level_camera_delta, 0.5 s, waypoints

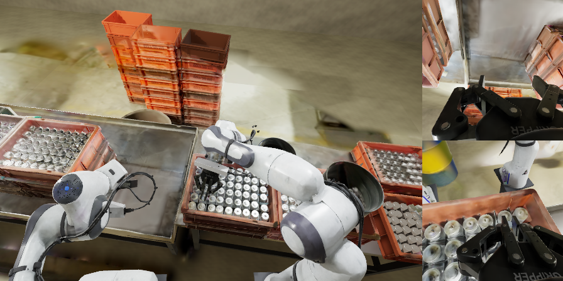R -7 865 372, -25 68 -69, -94 -1 34, 14. L -334 764 383, -1 87 49, -100 -1 -1, 88. Camera 1126, 2 78 62, 100 -3 0

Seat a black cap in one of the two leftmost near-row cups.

R493505475501500499486 L500500500500500500501
